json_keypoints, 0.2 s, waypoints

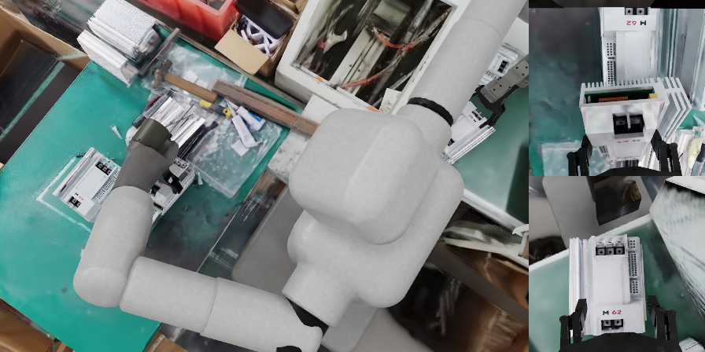R -136 -484 164, 19 53 -83, 94 -34 -1, 71. L 427 121 214, 3 14 -99, 100 5 4, 71. Camera 71 205 1414, 13 -19 -97, -84 -55 0
{"right": {"points": [-158.6, -547.5, 263.2, -179.2, -468.5, 164.1, -93.3, -499.8, 163.4]}, "left": {"points": [423.4, 104.2, 333.0, 472.5, 123.4, 216.0, 381.4, 118.7, 212.6]}}

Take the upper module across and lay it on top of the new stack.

{"right": {"points": [-158.6, -547.4, 263.3, -179.8, -468.3, 164.2, -93.0, -500.0, 163.4]}, "left": {"points": [424.0, 107.5, 328.7, 474.1, 126.7, 211.8, 381.9, 122.1, 208.1]}}
